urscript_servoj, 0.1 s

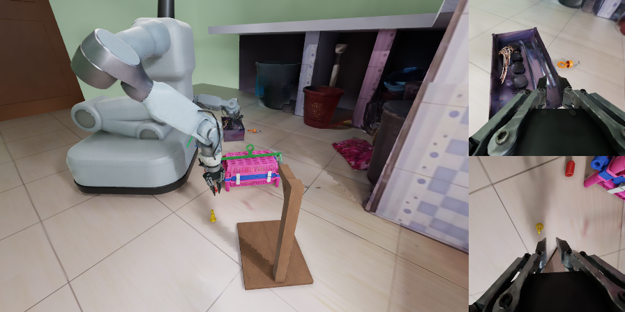R joints -58 10 -24 110 -32 -2 -46, 233 -380 140, 6 2 -100, 81 59 6, 21. L joints 76 -77 -29 -95 -51 -5 -75, 329 499 154, 19 77 -61, 98 -19 7, 18. Camera 328 -1060 712, -2 87 -49, 100 3 0
servoj([-1.0179, 0.1675, -0.4200, 1.9276, -0.5640, -0.0416, -0.8013]) # right
rq_move(203) # right
servoj([1.3222, -1.3392, -0.5056, -1.6532, -0.8849, -0.0914, -1.3004]) # left
rq_move(210) # left

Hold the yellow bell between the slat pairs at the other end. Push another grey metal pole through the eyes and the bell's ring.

servoj([-1.0308, 0.1494, -0.4356, 1.9540, -0.6026, -0.0738, -0.8286]) # right
rq_move(206) # right
servoj([1.2107, -1.3558, -0.6219, -1.5879, -0.9860, -0.0762, -1.3802]) # left
rq_move(211) # left
